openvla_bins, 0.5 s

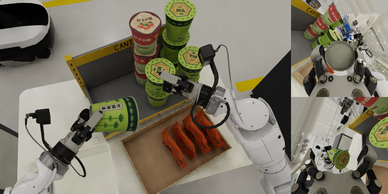R 43 -55 573, -89 -41 19, 18 6 98, 125. L -136 46 571, 57 -76 32, 41 -8 -91, 83. Camera 897, 0 -46 -89

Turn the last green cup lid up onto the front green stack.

132 170 126 117 80 148 255 156 93 119 140 180 97 85
